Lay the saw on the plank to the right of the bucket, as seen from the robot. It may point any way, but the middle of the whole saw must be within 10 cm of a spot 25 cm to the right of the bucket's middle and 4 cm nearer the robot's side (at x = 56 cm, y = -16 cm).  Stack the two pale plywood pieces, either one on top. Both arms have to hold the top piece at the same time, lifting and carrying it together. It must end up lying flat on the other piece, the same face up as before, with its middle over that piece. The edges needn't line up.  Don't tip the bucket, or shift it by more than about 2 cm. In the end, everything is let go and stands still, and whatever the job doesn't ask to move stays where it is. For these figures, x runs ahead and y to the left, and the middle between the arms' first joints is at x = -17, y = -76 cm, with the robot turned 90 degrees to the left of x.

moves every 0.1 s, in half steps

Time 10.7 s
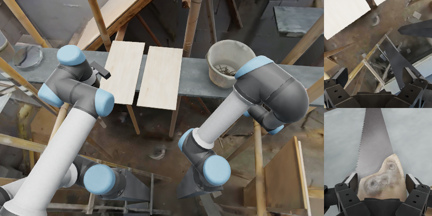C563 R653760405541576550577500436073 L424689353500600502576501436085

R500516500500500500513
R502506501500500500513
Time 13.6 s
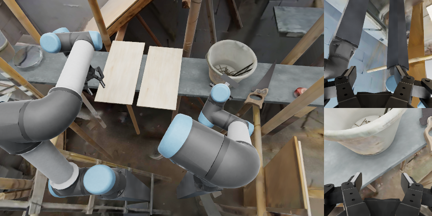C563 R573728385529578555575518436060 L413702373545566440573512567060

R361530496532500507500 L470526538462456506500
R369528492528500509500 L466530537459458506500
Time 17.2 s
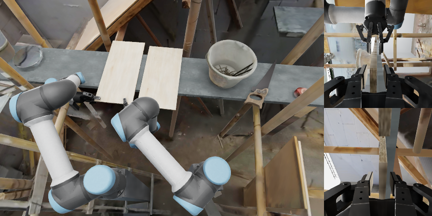C563 R432767395471498596500600502028 L391769399599500487500600501027

L500496503
L500496503
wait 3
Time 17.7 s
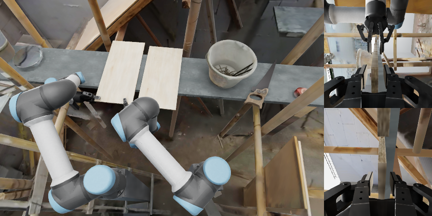C563 R432767396471498596500600502028 L391768400599500487500600502027

hold
hold
R500500500500500500473 L500498500500500500473
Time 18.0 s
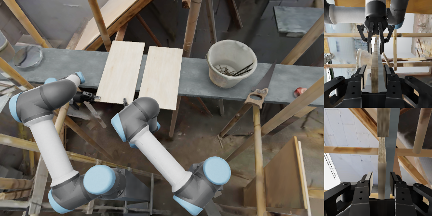C563 R432767396471498596500600502027 L391768400599500487500600502025

R500500500500500500473 L500498500500500500473
R500492500500500500473 L500492500501500498476
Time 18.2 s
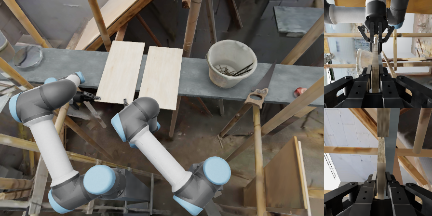C563 R432767396471498596500600502011 L391768400599500487500600502009

R500484500501500498488 L500486500501500498491
R500474500501500498491 L501476498503500500490
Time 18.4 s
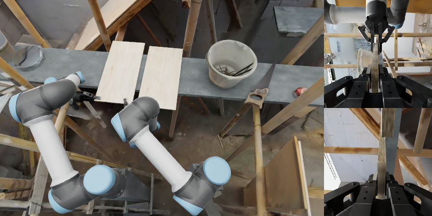C563 R432766396471497596500600503010 L391766400599500487501600502010

R500468500503500500491 L500470500503500500490
R500472500503500500491 L500474500
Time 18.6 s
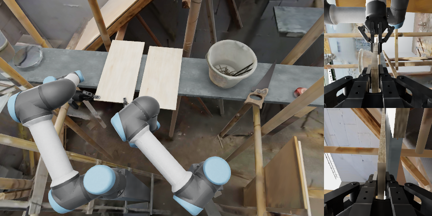C563 R432764396471497596500600503010 L391764400599500487501600503010

R500474500 L500476500
R501472498 L498476499503500500490
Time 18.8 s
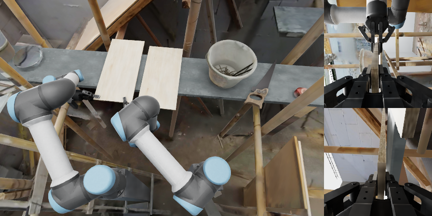C563 R432763396471496596500600504010 L391763400599500487501600503010

R501476498 L500480497
R501486498 L500490497
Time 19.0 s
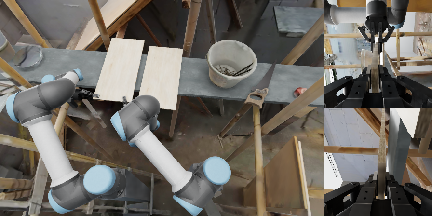C563 R432760396471496596500600504010 L391761400599499487501600504010

R500494500 L500498500
R500494500
R500496500
